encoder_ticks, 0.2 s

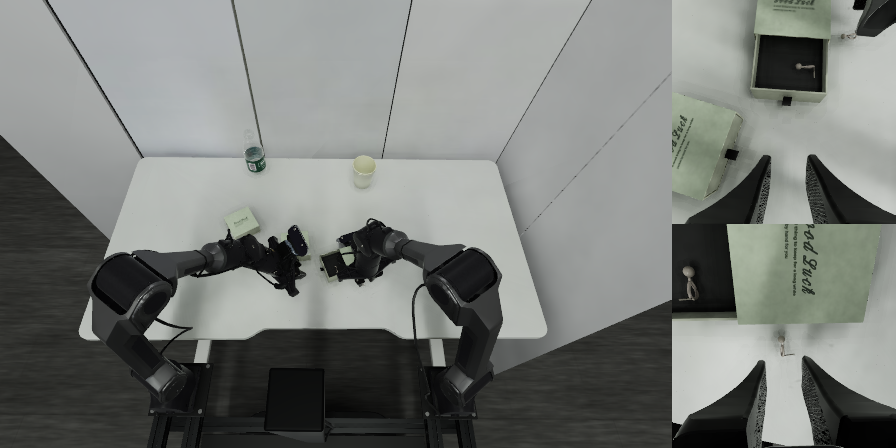R joints 36 110 -61 -1 48 14, 262 -119 41, -2 -2 -100, 37 -93 1, 24. L joints -34 100 -46 -50 20 77, 271 53 68, 20 -47 -86, -91 -41 1, 25. Camera -118 -26 941, 52 -2 -85, 1 -100 3
2453,3294,1358,2035,2595,2208,24,1664,3187,1524,1481,2279,2926,25

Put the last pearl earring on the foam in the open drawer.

2451,3319,1348,2036,2582,2207,25,1664,3187,1524,1481,2279,2926,25
